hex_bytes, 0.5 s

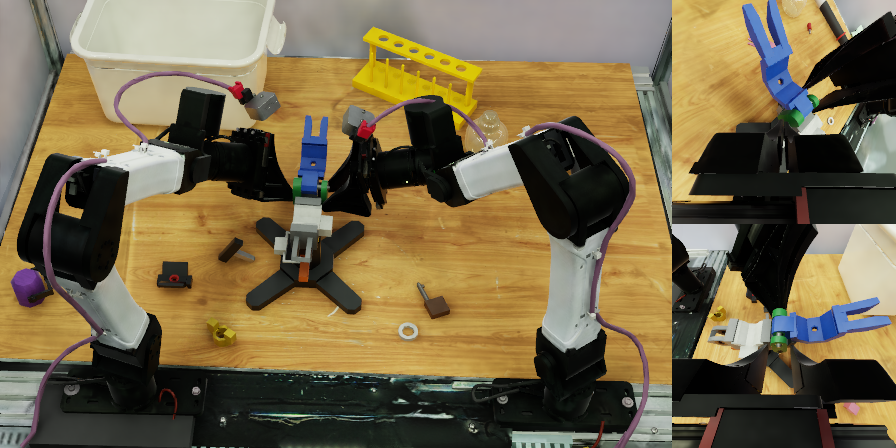R -9 1070 963, -96 26 8, 8 -2 100, 32. L -76 1067 968, 76 51 40, 63 -45 -63, 0. Camera 1199, 0 77 64, 100 0 0

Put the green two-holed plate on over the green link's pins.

8147F17A3800800800A4D800800800800800800FFF
